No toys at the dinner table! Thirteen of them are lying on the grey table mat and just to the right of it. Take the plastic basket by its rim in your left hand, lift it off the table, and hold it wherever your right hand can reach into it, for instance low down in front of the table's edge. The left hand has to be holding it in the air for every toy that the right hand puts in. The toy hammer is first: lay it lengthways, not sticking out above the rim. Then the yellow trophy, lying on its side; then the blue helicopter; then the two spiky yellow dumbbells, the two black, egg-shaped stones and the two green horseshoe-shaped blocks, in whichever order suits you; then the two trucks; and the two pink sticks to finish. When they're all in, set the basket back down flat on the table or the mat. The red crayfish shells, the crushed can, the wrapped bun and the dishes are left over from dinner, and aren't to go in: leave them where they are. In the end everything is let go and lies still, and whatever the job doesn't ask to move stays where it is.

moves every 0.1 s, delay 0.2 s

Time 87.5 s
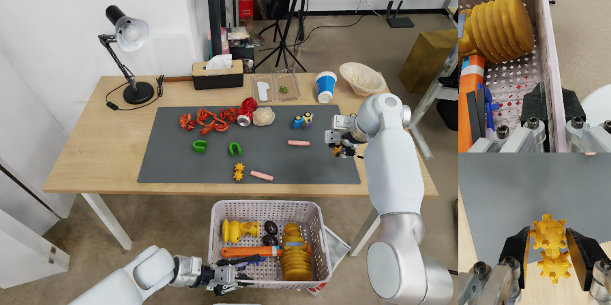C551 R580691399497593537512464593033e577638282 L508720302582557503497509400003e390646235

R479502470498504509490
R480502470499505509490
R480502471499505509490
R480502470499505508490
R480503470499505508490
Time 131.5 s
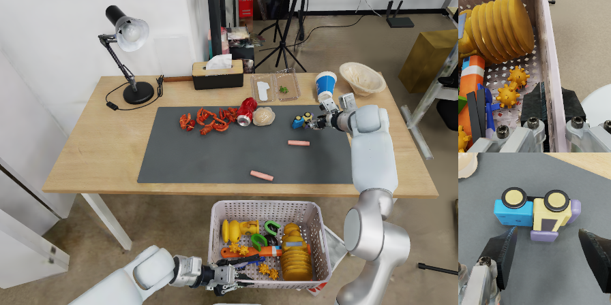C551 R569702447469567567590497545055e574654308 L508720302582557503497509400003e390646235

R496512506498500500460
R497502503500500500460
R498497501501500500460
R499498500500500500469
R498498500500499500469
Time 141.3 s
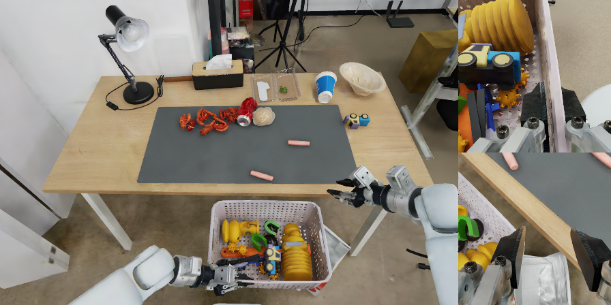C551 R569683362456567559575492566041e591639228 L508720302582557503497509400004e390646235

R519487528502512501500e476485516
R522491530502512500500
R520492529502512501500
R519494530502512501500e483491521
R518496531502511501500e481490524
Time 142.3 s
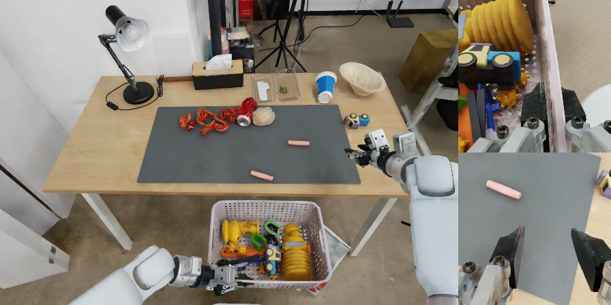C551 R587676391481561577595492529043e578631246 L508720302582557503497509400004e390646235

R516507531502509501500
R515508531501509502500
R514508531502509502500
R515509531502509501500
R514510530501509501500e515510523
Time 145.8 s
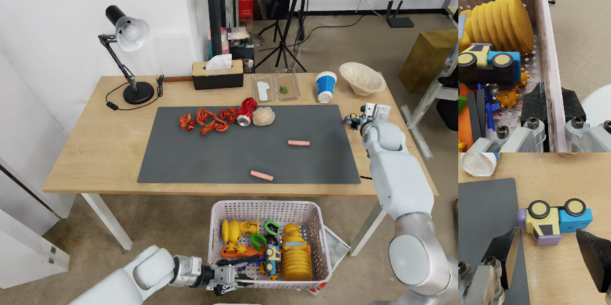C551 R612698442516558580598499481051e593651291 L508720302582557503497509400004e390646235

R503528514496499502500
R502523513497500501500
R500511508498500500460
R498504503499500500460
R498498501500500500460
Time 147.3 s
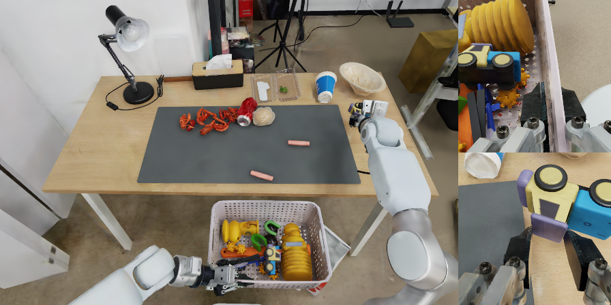C551 R609694443516557581598499482028e594653293 L508720302582557503497509400004e390646235

R498498498
hold
hold
hold
hold
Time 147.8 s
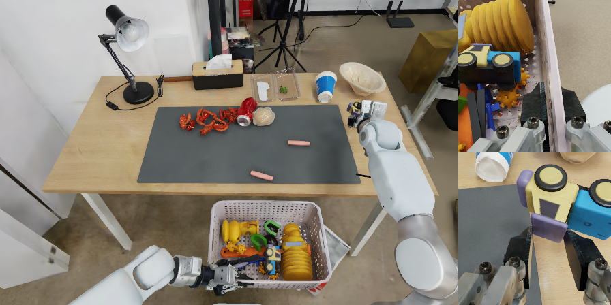C551 R607692442515556582599498483028e596651289 L508720302582557503497509400004e390646235

R494500487500499500490
R486501474499497500490
R483501473499497500490
R482503473499497500490
R480504470499496501490
R480502469499496501490
R481502469499496500490
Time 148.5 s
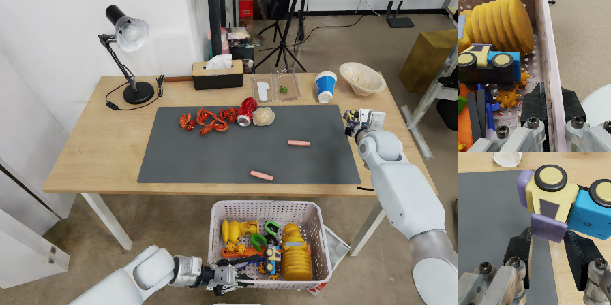C551 R602692431512556582599498486028e600649280 L508720302582557503497509400004e390646235

R480503469499496500490
R481503470499496500490
R480503470499496500490
R480503469499496500490
R480503469499496500490
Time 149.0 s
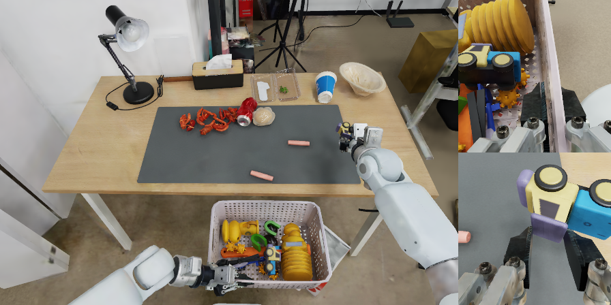C551 R592693416506557582600499493028e605648265 L508720302582557503497509400004e390646235

R480503469499495500490
R479504468499495500490
R480503469500495500490
R479504469500494501490
R480504469499493500490e499500473
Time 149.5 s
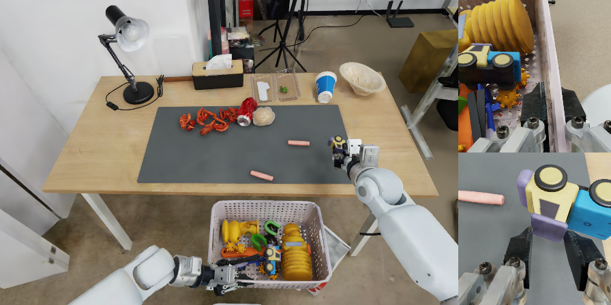C551 R583693400501558582600498501028e609649252 L508720302582557503497509400004e390646235

R480504470499493500490e495497473
R482503470499493499490
R481505469499492500490
R480503471500492500490
R479503471500491500490e496502474
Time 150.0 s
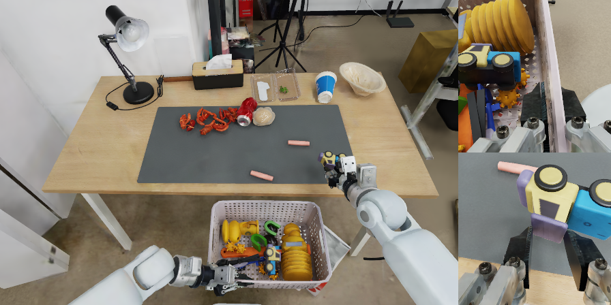C551 R572694385491558581599498513028e611651239 L508720302582557503497509400004e390646235

R478504470500490500490e491499472
R482504471500492499490
R481505471499491500490
R478504470500488501490
R479504471500488501490e495506477
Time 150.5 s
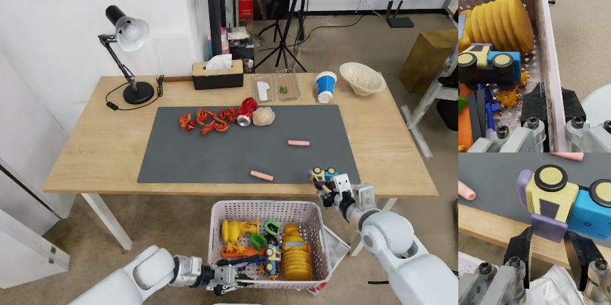C551 R561695369476558578595498530028e611655225 L508720302582557503497509400004e390646235

R478506471499488500490e488498476
R482508472499490499490
R481508473499489500490
R479511473498488499490e495503487
R479514473497489498490e488494487
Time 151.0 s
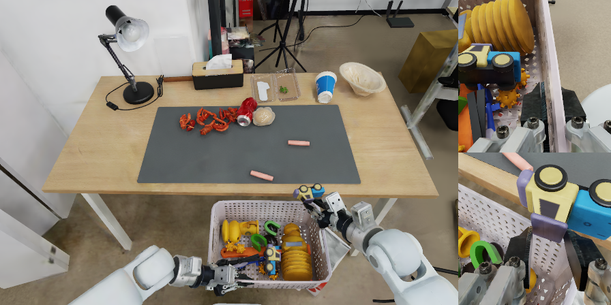C551 R550698354460558571587499550028e612661216 L508720302582557503497509400004e390646235

R483516474497490497490
R483520477495490497490
R483525480494491496490e485484500
R483527482494491495490e477476500
R490529487493494494490
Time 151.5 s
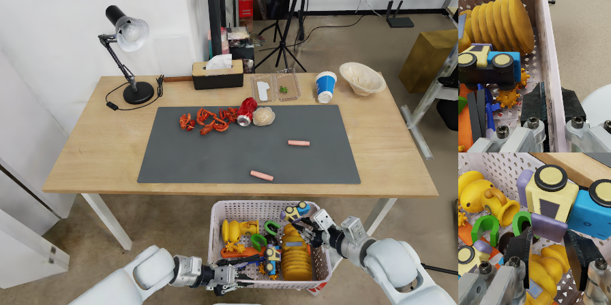C551 R541704342450563560576499565028e612663213 L508720302582557503497509400004e390646235

R493526492493496495490
R494521494495497496490e476476506
R497513496497498497490e469475500
R500513497496500497490
R499512498496500497490
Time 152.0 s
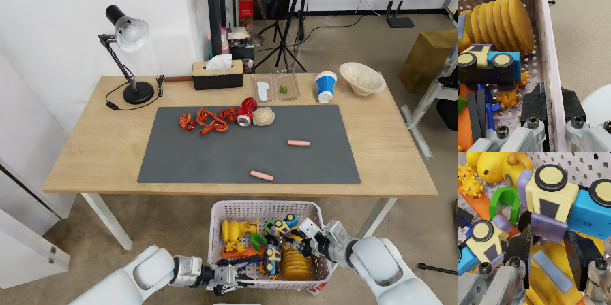C551 R535716336450572548568499573028e603652215 L508720302582557503497509400004e390646235

R498511498497499498490e475482504
R498509498498499498490e470481502
R501511498497500498490
R499509498497500498490
R498509498e480488504
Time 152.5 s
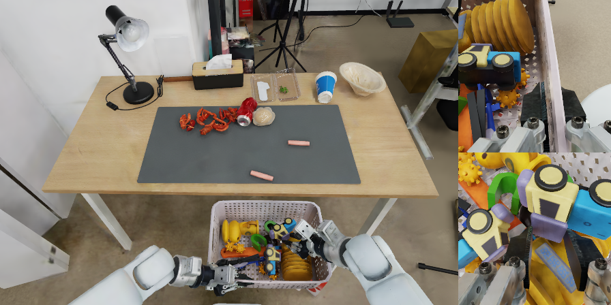C551 R534721335453576544567499574028e591643217 L508720302582557503497509400004e390646235

R498507498499499499490e477487503
R501506498498500499514
R501503500499500499512
R500501500499500500510
hold
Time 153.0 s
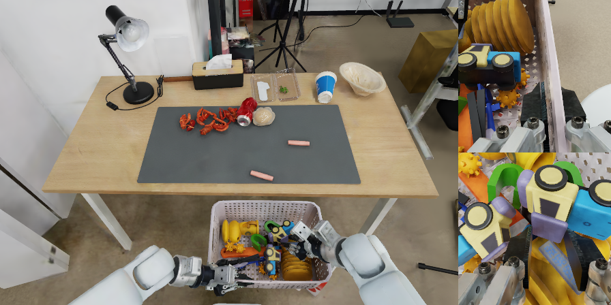C551 R533724335454578542566499575029e584639218 L508720302582557503497509400004e390646235

hold
hold
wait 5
R497484503503501503500
R495468507507502507500
R505459522509506508500
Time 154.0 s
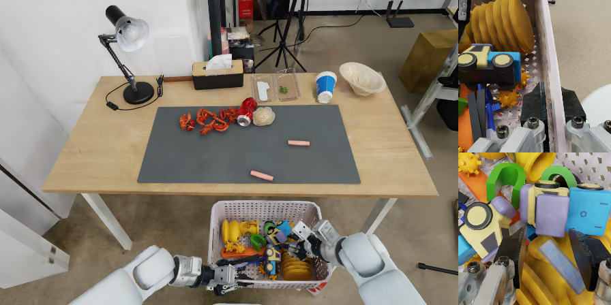C551 R533724335454578541567500575039e584639218 L508720302582557503497509400004e390646235

R514459535508510507500
R519460543506514504500e483490507
R519463544504517502500e473484512
R517467542503516501500
R514471538502514500500
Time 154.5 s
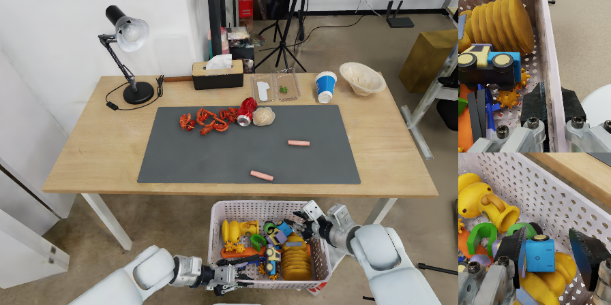C551 R537704349454567558579500562039e581638217 L508720302582557503497509400004e390646235

R513479536502512500508
R511485535502510500508
R510489533501510500506e502494522
R509491533501509500512e508496524
R507492534501508501511
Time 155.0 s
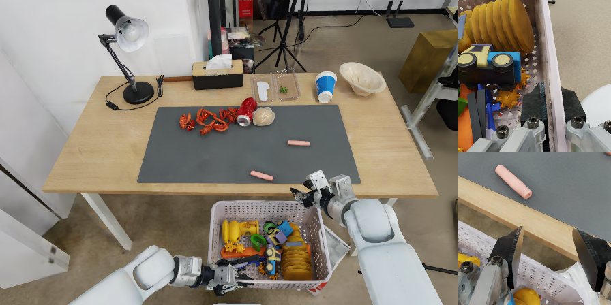C551 R544693368469565569591499541045e571632227 L508720302582557503497509400004e390646235

R509495534501508500508
R509497534501508499514e509498529
R509499535501508500513e518501531
R505499534501507501509
R506500535501507500516
